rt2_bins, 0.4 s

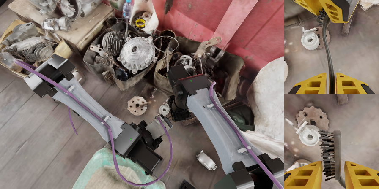R 211 -23 154, 0 -2 -100, -67 -74 2, 21. L 116 -5 149, 69 -17 -70, -25 -97 -1, 7. Camera -9 -28 772, 30 24 -92, 62 -78 0

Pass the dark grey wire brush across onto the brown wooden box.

0 127 129 128 128 128 126 133 129 129 127 128 129 129 255
